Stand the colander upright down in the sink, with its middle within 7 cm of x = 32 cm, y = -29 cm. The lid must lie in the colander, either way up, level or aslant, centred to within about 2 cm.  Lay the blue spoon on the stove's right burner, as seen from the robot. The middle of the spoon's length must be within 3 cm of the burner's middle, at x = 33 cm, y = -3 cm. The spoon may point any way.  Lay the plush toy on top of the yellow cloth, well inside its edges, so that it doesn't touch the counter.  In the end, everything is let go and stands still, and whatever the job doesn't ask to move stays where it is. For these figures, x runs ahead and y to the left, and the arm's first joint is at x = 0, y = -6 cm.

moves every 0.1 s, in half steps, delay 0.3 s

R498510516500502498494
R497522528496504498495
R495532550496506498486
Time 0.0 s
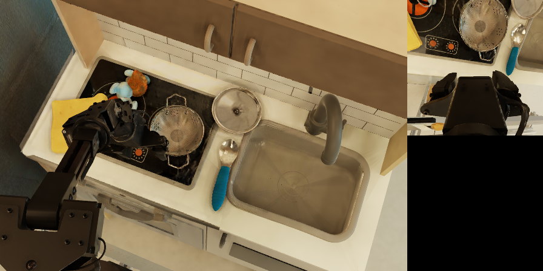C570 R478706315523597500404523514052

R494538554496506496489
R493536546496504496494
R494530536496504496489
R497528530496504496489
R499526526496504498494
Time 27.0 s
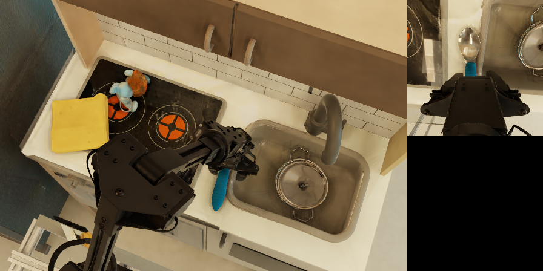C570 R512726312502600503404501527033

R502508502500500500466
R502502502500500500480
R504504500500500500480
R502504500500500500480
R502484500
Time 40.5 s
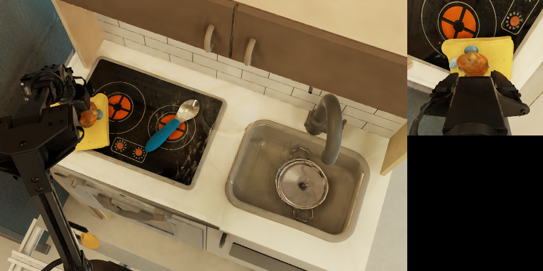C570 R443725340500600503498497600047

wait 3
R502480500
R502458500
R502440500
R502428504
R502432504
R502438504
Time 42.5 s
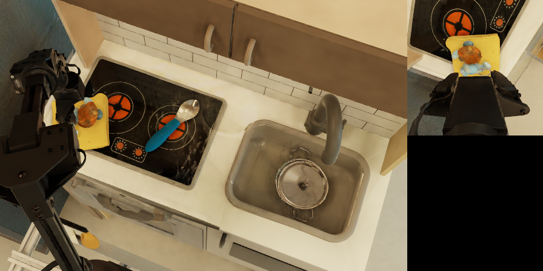C570 R444711338500600501499499600047

hold
hold
hold
hold
hold
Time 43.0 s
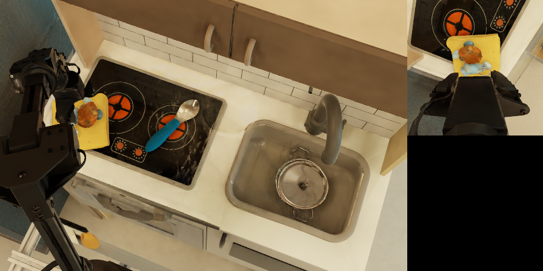C570 R444711339500600501499499600047

hold
hold
hold
hold
hold
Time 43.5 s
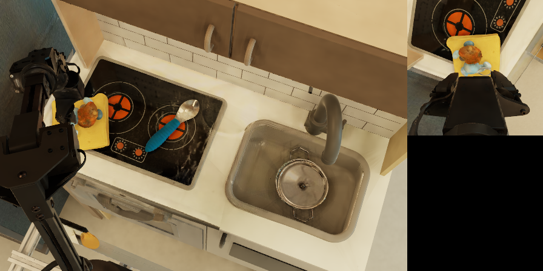C570 R444710339500600501499499600047

hold
hold
hold
hold
hold
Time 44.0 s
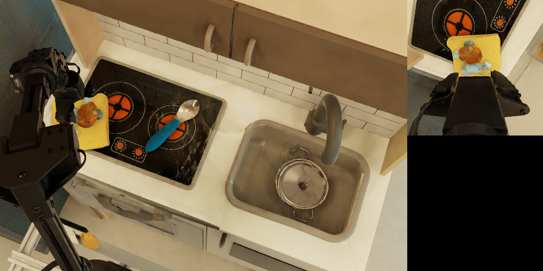C570 R444710339500600501499499600047

done
